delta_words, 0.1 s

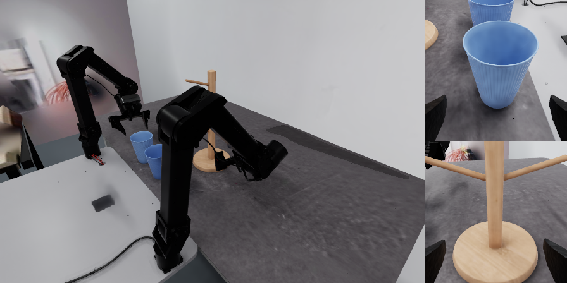R 51 437 665, -48 21 85, 87 1 49, 87. L -321 451 844, 48 43 -76, -84 -1 -54, 88. Camera 554, 0 52 86, 100 0 0

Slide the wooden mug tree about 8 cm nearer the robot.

R open 1 L right 0 open 1
